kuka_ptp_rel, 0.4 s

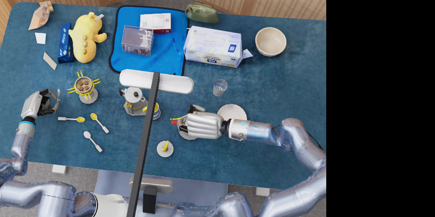R joints 34 -42 38 -107 23 -49 182, 318 -116 273, 36 7 -93, -21 98 0, 99, tips -21 70 138, -27 161 137, -27 82 75, -44 82 67, -61 88 57. L joints -5 -83 -27 -67 92 45 -40, 396 402 65, 45 -88 -13, 89 45 1, 12, tips 28 97 107, 58 116 132, 54 83 87, 90 89 99, 80 91 59. Camera -82 -48 1505, 32 3 -95, 11 -99 0

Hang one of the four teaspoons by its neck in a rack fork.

R: GRIP(104.2)
L: PTP_REL {A1 -0.83, A2 -0.24, A3 -0.57, A4 -0.53, A5 -1.47, A6 -1.04, A7 0.48}
L: GRIP(0.0)
